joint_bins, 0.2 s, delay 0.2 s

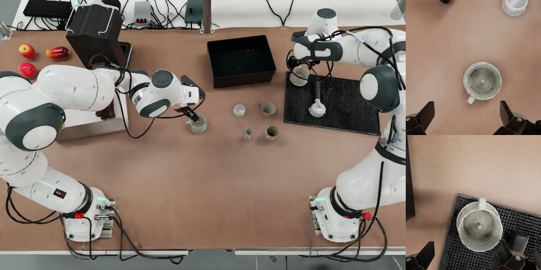R joints 4 25 4 -109 -6 136 5, 628 -448 105, 2 -4 -100, 12 -99 4, 89. L joints -24 10 -25 -135 14 158 -14, 377 98 133, 17 -18 -97, -72 -70 0, 90. Camera -191 18 1187, 40 1 -92, 0 -100 -1

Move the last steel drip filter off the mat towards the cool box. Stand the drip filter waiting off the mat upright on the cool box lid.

128 129 127 129 127 127 128 255 126 131 129 131 129 128 128 255
